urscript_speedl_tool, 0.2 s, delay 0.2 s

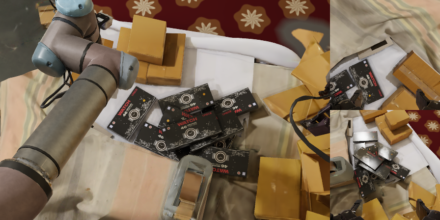R 352 868 356, -31 93 22, 59 0 81, 87. L -199 1003 545, 0 100 2, -55 -1 84, 87. Camera 1271, 0 92 38, 100 0 0

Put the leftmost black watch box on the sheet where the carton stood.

speedl(in_tool([0.000, 0.000, 0.000, 0.00, 0.00, 0.00]), a=5) # right
rq_move(0) # right
speedl(in_tool([-0.051, -0.026, 0.117, 0.00, 0.00, -0.26]), a=5) # left
rq_move(0) # left
